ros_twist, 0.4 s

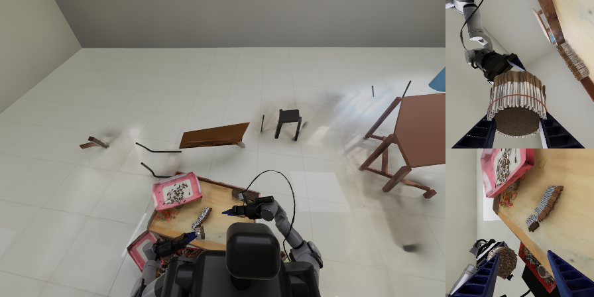R 350 55 203, 17 82 -54, 16 -57 -81, 60. L 244 217 151, 35 -93 10, 55 12 -83, 48. Camera -45 49 1302, 63 3 -77, 3 -100 -1

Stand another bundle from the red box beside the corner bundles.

right_twist: {linear: {x: -0.067, y: 0.025, z: 0.053}, angular: {x: 0.20, y: 0.33, z: 0.00}}
right_gripper: {position: 0.061}
left_twist: {linear: {x: 0.054, y: -0.064, z: 0.068}, angular: {x: -0.54, y: 0.28, z: 0.36}}
left_gripper: {position: 0.004}
